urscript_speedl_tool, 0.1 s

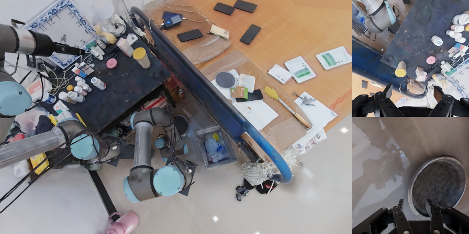R -290 1502 198, 24 93 28, -1 -28 96, 53. L -515 491 431, 14 88 45, -94 -2 33, 88. Camera 909, -18 95 25, 98 19 0

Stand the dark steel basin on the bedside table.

speedl(in_tool([-0.005, 0.002, -0.001, 0.03, 0.02, -0.06]), a=5) # right
rq_move(99) # right
speedl(in_tool([0.000, 0.000, 0.000, 0.00, 0.00, 0.00]), a=5) # left
rq_move(0) # left
